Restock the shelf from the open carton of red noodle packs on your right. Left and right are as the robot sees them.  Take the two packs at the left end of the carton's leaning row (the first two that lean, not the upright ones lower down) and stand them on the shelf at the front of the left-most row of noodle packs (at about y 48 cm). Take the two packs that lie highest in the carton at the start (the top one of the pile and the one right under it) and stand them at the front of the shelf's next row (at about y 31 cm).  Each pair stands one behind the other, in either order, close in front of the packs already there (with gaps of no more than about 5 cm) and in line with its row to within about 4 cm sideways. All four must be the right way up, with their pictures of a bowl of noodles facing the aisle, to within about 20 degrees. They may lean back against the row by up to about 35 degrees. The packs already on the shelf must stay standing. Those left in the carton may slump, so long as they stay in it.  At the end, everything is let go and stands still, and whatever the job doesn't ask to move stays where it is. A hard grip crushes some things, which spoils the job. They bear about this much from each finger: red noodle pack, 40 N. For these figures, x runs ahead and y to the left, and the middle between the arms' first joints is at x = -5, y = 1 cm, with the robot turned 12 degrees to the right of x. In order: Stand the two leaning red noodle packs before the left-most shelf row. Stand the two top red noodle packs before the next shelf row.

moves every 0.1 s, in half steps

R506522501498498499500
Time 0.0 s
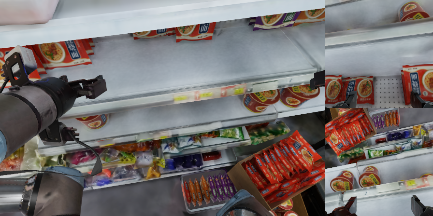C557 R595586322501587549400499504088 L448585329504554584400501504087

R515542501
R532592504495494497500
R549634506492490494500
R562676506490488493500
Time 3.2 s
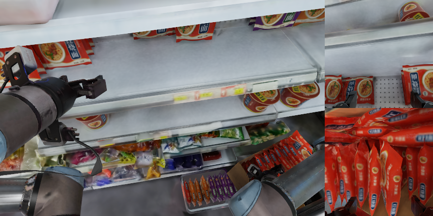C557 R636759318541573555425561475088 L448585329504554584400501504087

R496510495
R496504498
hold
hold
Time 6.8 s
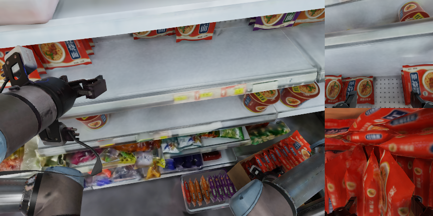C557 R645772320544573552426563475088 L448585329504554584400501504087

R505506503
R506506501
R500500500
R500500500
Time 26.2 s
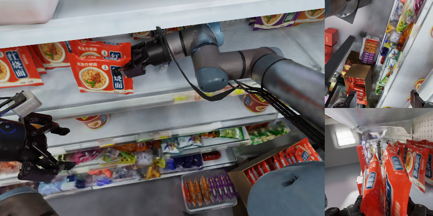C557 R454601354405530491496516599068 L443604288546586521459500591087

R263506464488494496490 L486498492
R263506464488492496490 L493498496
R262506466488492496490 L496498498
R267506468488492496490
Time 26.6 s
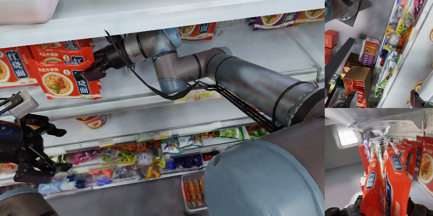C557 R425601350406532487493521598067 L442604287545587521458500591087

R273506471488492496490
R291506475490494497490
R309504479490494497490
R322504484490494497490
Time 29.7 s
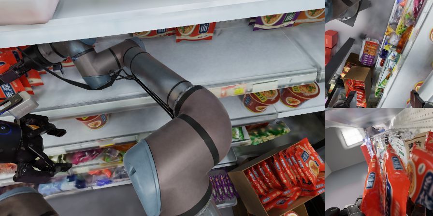C557 R368604348409533477488533594067 L442604287545587521458500591087

R500504509499498502490
R500504509
R500504509
R498504508
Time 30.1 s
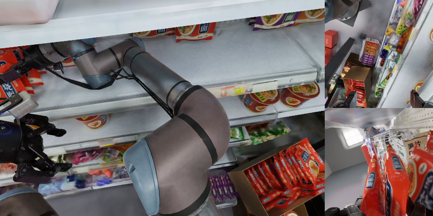C557 R367604349409533476487533594067 L442604287545587521458500591087

R499502506
R499504506
R500506504
R501506503
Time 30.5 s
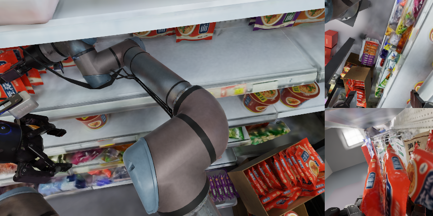C557 R367604350409533476487533594067 L442604287545587521458500591087

R501508503
R502510501
R502510501
R502510501
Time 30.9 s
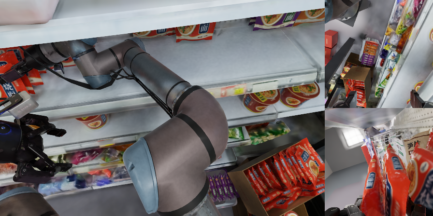C557 R367605350409533476487533594067 L442604287545587521458500591087

R502510501
R502510501
R502510501
R501510503
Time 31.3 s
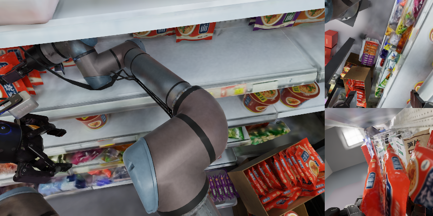C557 R367606350409533476487533594067 L442604287545587521458500591087

R501510503
R501510503
R502508501
R502508501
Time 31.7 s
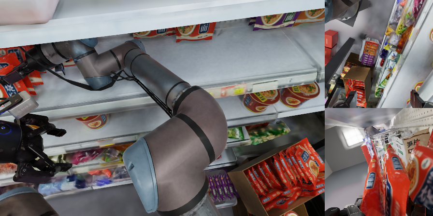C557 R367607350409533476487533594067 L442604287545587521458500591087

R502510501
R500500500
hold
hold
hold
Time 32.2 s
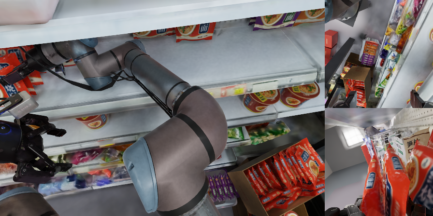C557 R367607350409533476487533594067 L442604287545587521458500591087

R500500500500500500514
R500500500500500500514
R500500500500500500514
R500500500500500500514
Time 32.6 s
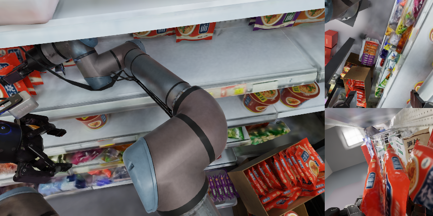C557 R367607350409533476487533594067 L442604287545587521458500591087

R500500500500500500514
hold
hold
hold
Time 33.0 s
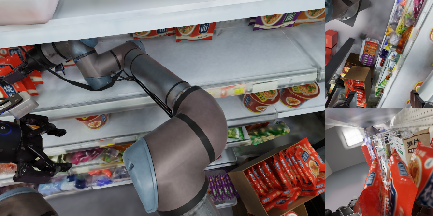C557 R367607350409533476487533594081 L442604287545587521458500591087

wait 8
R521500502
R542500507
R578494512
R606488518
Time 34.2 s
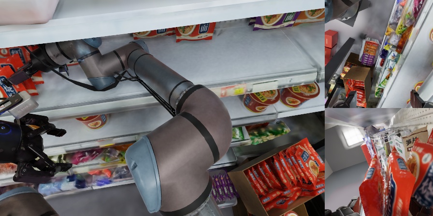C557 R371608350409533476487533593081 L442604287545587521458500591087

R632486516505500503507
R652484513507500504507
R681486509513502505507
R704486505519504508507
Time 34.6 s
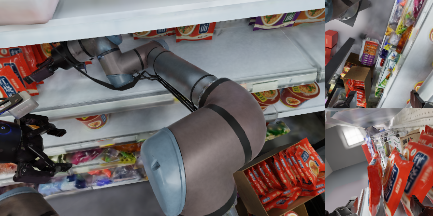C557 R389607353408533477487531594087 L442604287545587521458500591087

R724486502523504508500
R734488498525504509500
R740488497527506510500
R743490496525506509500
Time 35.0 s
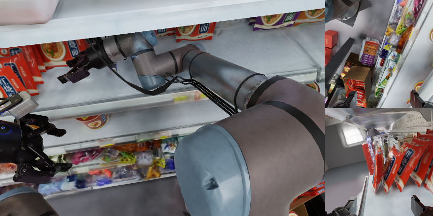C557 R416606353407532482488521597088 L442604287545587521458500591087

R744492494525508509500
R744492494523510508500
R744492492522516505500
R744494490520520504500
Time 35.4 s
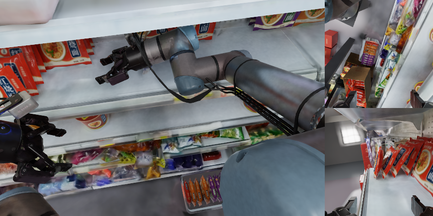C557 R442605353406530487491513599088 L442604287545587521458500591087

R743494487519524503500
R744496485517528502500
R743498478516530500500
R741500473516530495500
